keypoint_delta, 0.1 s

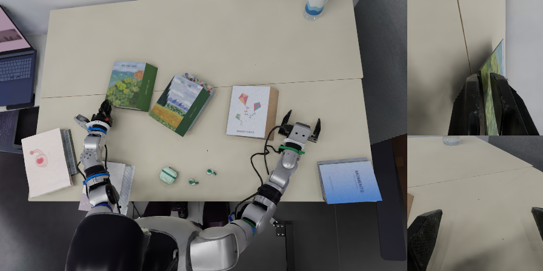R 200 835 216, 39 21 90, 92 -5 -38, 82. L -478 833 296, 0 35 94, 14 -93 34, 9. Camera 870, -15 97 19, 99 15 0

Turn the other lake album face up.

R500500500496500502504500498 L501497501501508497503491503
